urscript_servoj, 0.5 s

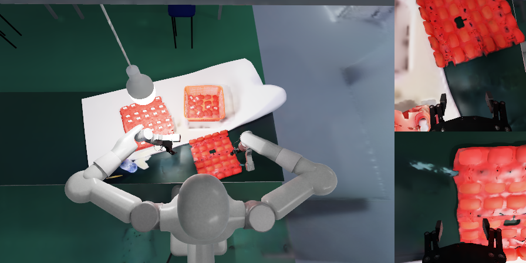R joints 104 60 -124 -109 -31 -52 52, 348 -251 104, -1 0 -100, -29 96 0, 70. L joints -96 62 113 -103 -47 18 -51, 375 152 153, 0 -57 -82, -100 0 0, 69. Camera 59 35 1272, 35 -2 -94, -1 -100 2
servoj([1.8212, 1.0390, -2.1593, -1.9036, -0.5406, -0.9108, 0.9000]) # right
rq_move(2) # right
servoj([-1.6774, 1.0847, 1.9721, -1.7936, -0.8202, 0.3110, -0.8928]) # left
rq_move(4) # left

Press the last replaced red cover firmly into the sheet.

servoj([1.8330, 1.0495, -2.1593, -1.9074, -0.5362, -0.9184, 0.9044]) # right
rq_move(0) # right
rq_move(2) # left
